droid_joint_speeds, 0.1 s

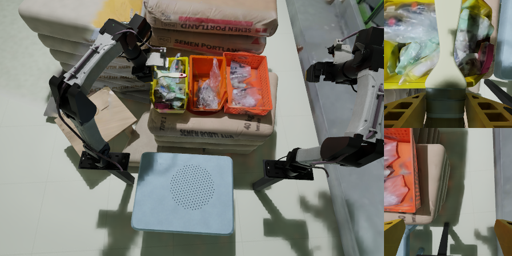R joints -13 77 97 -84 -7 -11, 273 -442 295, 45 3 -90, 1 -100 -3, 94. L joints -28 102 107 -83 14 60, 304 197 222, 7 -30 -95, -100 -3 -7, 38. Camera -237 22 954, 40 0 -92, 5 -100 2

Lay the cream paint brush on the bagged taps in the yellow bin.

[0.00, 0.00, 0.00, 0.00, 0.00, 0.00, 0.00, -0.02, 0.01, 0.03, -0.02, -0.02, -0.03, 1.00]
